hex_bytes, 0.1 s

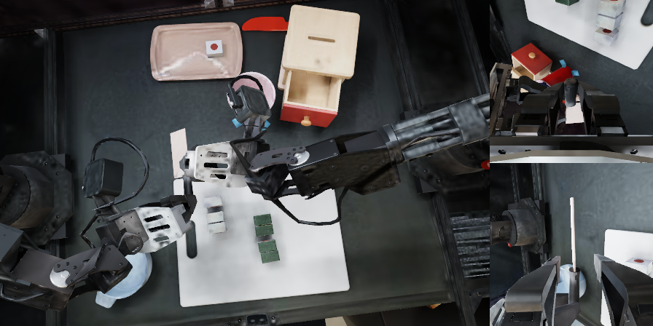R -93 519 100, -72 67 19, 69 72 9, 37. L -105 524 36, 45 75 47, -80 58 -15, 18. Camera 714, -1 98 19, 100 1 0

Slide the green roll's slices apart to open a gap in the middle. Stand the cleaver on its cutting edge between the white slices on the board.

80180082D80080080068E800800800800800800FFF
